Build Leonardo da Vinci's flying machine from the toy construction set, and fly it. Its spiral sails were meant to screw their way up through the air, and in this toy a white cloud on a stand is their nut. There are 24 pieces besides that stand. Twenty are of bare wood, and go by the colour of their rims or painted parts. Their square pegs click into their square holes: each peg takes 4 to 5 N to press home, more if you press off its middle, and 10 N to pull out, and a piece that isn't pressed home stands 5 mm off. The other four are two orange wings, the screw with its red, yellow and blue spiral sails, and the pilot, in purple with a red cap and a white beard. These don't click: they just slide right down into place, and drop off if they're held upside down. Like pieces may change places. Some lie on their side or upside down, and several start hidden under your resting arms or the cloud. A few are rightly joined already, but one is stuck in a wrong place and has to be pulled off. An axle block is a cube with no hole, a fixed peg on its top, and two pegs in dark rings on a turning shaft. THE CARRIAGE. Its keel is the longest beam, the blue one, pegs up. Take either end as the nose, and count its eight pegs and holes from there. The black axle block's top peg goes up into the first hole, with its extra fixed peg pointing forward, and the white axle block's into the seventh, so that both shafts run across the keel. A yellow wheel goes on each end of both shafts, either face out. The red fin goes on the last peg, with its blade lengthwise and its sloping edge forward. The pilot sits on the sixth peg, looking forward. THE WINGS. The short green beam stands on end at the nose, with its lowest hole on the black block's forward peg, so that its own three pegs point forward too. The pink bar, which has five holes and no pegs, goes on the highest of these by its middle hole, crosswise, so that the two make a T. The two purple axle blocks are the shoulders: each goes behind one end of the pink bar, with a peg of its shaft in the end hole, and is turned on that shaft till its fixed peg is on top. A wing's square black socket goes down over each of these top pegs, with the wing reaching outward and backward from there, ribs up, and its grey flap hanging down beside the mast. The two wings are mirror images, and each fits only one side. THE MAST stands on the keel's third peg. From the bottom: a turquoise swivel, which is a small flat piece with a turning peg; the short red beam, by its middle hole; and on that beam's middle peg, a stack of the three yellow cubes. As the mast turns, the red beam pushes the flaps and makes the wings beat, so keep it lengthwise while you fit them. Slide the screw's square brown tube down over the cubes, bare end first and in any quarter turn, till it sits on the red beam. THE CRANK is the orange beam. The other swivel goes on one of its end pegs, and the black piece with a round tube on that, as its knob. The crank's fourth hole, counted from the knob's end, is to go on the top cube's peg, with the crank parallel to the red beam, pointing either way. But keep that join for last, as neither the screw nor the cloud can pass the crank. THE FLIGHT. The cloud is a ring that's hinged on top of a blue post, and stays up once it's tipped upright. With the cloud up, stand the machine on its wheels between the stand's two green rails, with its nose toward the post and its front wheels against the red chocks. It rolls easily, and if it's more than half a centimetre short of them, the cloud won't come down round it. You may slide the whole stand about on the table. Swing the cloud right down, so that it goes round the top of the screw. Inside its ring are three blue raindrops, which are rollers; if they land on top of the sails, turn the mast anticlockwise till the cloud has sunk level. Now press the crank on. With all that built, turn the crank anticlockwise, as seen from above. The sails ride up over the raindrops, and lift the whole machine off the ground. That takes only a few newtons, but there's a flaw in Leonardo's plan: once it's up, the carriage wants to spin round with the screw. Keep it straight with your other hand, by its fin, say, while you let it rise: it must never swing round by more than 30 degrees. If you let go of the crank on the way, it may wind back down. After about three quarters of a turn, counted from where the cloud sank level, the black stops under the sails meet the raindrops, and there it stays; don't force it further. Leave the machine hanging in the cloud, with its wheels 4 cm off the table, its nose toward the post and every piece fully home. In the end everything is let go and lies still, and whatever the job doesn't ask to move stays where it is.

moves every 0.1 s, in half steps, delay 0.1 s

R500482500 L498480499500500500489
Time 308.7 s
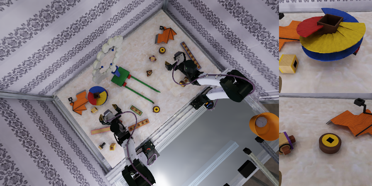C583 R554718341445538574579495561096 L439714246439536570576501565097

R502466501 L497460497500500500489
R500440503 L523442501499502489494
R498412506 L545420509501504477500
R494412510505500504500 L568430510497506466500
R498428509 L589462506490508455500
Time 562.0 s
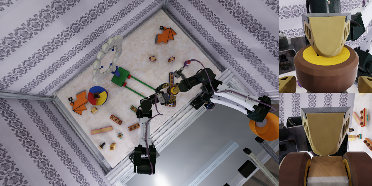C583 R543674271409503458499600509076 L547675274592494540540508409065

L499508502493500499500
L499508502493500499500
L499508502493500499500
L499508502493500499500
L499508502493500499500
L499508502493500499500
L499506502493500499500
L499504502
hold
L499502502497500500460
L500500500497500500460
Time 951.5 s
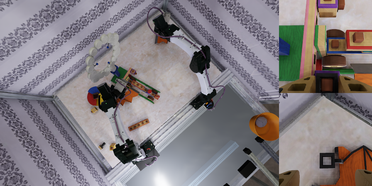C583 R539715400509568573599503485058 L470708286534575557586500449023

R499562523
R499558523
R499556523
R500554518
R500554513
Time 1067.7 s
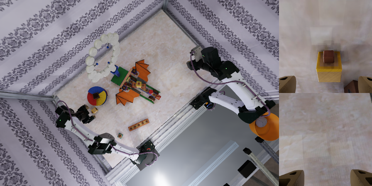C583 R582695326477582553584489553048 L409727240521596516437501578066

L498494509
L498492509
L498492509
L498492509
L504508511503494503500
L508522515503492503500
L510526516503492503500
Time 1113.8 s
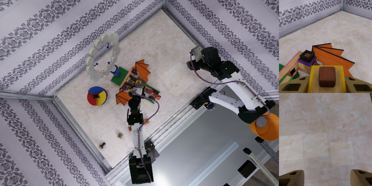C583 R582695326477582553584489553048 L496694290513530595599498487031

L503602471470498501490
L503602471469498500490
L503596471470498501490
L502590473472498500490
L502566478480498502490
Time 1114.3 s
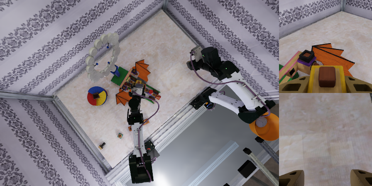C583 R582695326477582553584489553048 L496695290513529595599498487031

L502542486490498502490
L501518493499498504490
L501498498506498505490
L501498498506498505490
L501500498505498504490
L501500498505498504490
L501500498505498504490
L501500498505498504529
L501500498505498504529
L500498497505498504525
L499490502507500504500
L502484504509502502500
L503482505509502502500
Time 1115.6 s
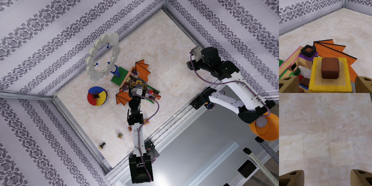C583 R582695326477582553584489553048 L495697289511531594599499489059

L500476487509502502500
L497472469509502502500
L495460444508502496500
L491434427512500489500
L490426434513500487500
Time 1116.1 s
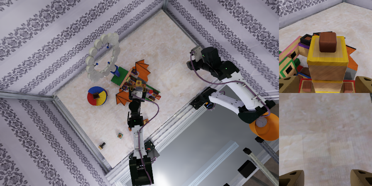C583 R582695326477582553584489553048 L495699284510534594599499490059

L490438431506502477500
L489460426500502466500
L489474426494500464500
L485478425495498459500
L480478428496496458500
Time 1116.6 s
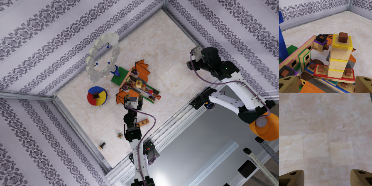C583 R582695326477582553584489553048 L488690269508530595599487496059

L482486438497496461500
L478490439498494459500
L472492440498492456500
L479492451500494463500
L475492453501492462500
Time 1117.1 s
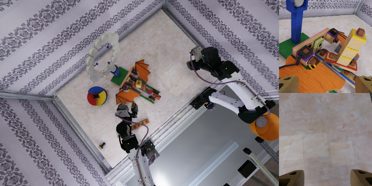C583 R582695326477582553584489553048 L478690258502532595595469508059

L470494454502490460500
L477494462503492466500
L473494464505490465500
L468496463508490462500
L473494470509492468500
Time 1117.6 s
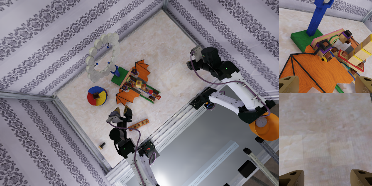C583 R582695326477582553584489553048 L467693249495533594584451522059

L468494473510490466500
L465496476511492465500
L469496481510494469500
L459500484513492469500
L456496487517494467500
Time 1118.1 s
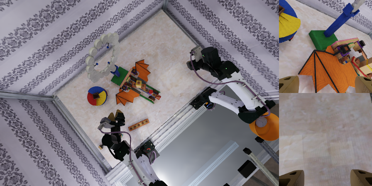C583 R582695326477582553584489553048 L457696244489535593571437532059

L459492489518494473500
L452492491519496471500
L449488496522498471500
L450486497519498474500
L444478505523500475500
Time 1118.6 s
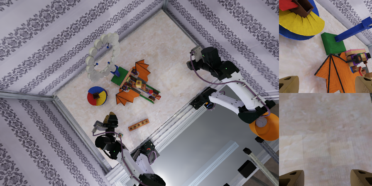C583 R582695326477582553584489553048 L446704239485536592551423538059

L434466513526502478500
L434466513527504481500
L432474516524506478500
L432478519525508477500
L436478520524508478500
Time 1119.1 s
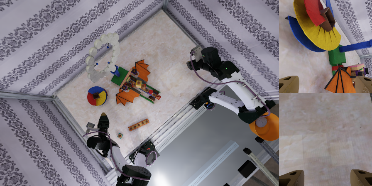C583 R582695326477582553584489553048 L431709239487532594531411534059

L437484523523510475500
L437486525523514472500
L441486526522516477500
L443492531520518473500
L448496534520520470500
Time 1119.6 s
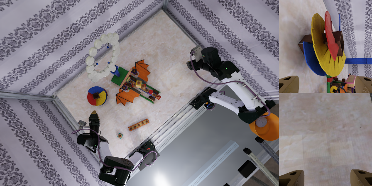C583 R582695326477582553584489553048 L419714242492527596515405528059

L456494534520520473500
L467496533518520473500
L480494530515520476500
L480490533514520480500
L490490531511520481500
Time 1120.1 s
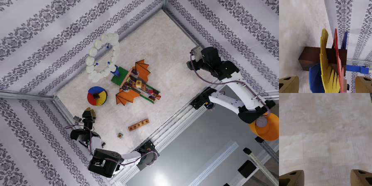C583 R582695326477582553584489553048 L409718248502522598502402522059

L497490526510520482500
L502492523510518482500
L508494522507518482500
L511498525507516482500
L509494526507516485500
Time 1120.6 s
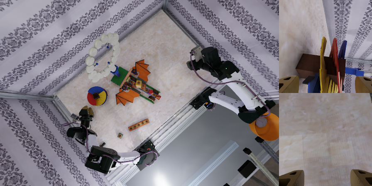C583 R582695326477582553584489553048 L405719251507519598496402519059

L509494526507516485500
L508492522506516490500
L509488518506514492500
L511486512506514492500
L515488510506514492500
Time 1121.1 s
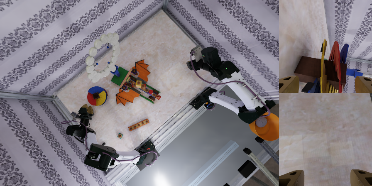C583 R582695326477582553584489553048 L404720254509518598493402518059

L515490510506512492500
L512490510505512494500
L512490510505512494500
L512490510505512494500
L512490510505512494500
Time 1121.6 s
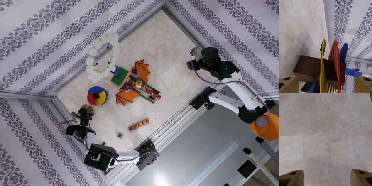C583 R582695326477582553584489553048 L404720254510517598492402518059

L512490510505512494500
L512490510505512494500
L512490510505512494500
L514492509504510495500
L512496505502508494500
L507500501
hold
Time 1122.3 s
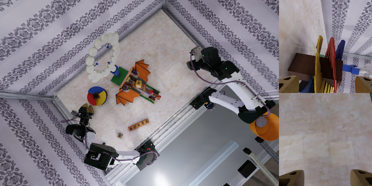C583 R582695326477582553584489553048 L406719255515515598491402516059

hold
hold
L503504515500494500500
L505506528500488500500
L506508534499484502500
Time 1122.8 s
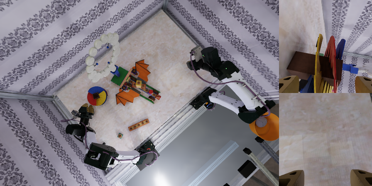C583 R582695326477582553584489553048 L406719256516514598489402516059

L503512531499484502500
L494512523499484504500
L486510517500486506500
L487510513499488507500
L490508515499488507500
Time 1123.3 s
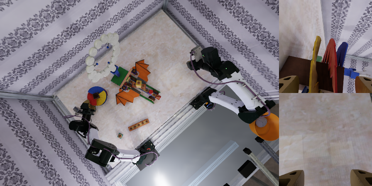C583 R582695326477582553584489553048 L408720262514514598487402516059

L489504519499490507500
L489502519501490508500
L486500514501490508500
L482496509502490510500
L481492505502490510500
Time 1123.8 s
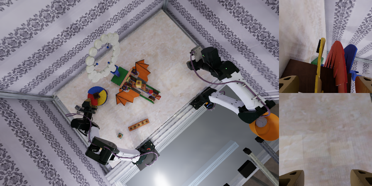C583 R582695326477582553584489553048 L410722264514515598485403517059

L481490505501490511500
L481492505501490511500
L481492505501490511500
L482492503501492511500
L482492503501492511500
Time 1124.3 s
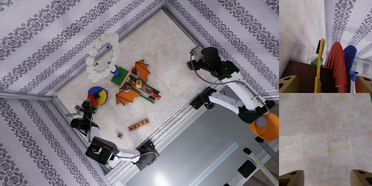C583 R582695326477582553584489553048 L409722264513515598485403517059

L482492503501492511500
L485494503502492510500
L485494503502492510500
L485494503502492510500
L485494503502492510500
L485494503502492510500
L485494503501492511500
L486496501501492508500
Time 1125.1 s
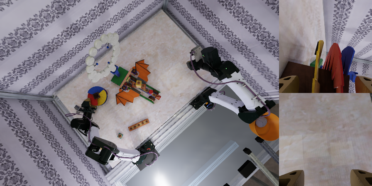C583 R582695326477582553584489553048 L408721265512515598487402516059

L489496501500494506500
L492496501500496506500
L494498500500496506500
L494498500500496506500
L494498500500496506500
L494498500
